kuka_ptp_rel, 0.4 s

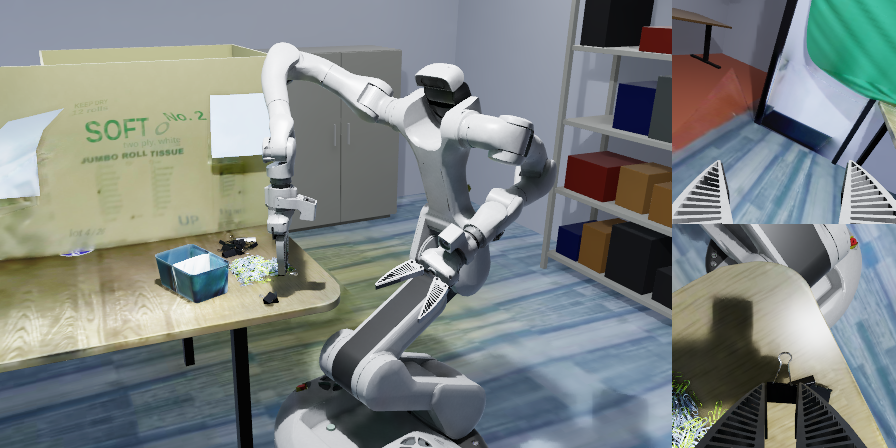R joints 62 -46 -148 -130 18 -15 53, 243 -181 90, 1 0 -100, 67 75 0, 30. L joints 141 -18 -9 -167 -16 31 -11, 212 266 156, 93 2 -38, 14 -94 30, 119. Base. Camera 1107 1216 816, -56 -75 -34, -80 60 0

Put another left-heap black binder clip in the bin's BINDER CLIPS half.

R: PTP_REL {A1 0.22, A2 -0.01, A3 0.10, A4 -0.10, A5 0.34, A6 0.20, A7 0.21}
R: GRIP(12.6)
